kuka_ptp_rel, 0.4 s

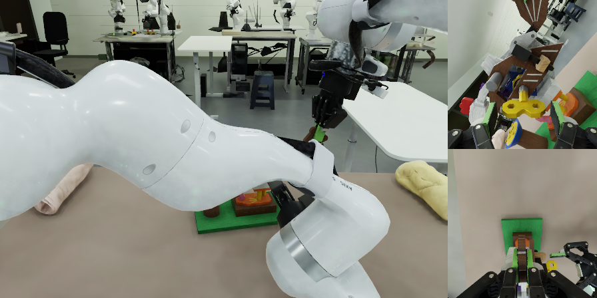R joints 26 15 -14 -89 16 102 88, 611 -207 220, -3 18 -98, -98 -22 -1, 11. L joints -47 35 -23 -105 107 85 -76, 504 -92 144, 97 24 5, 16 -47 -87, 74. Camera -112 2 541, 89 4 -45, 4 -100 0

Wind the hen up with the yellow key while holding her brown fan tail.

R: GRIP(0.0)
L: PTP_REL {A1 0.08, A2 -0.05, A3 0.07, A4 -0.01, A5 -0.04, A6 0.20, A7 -0.16}
L: GRIP(34.0)
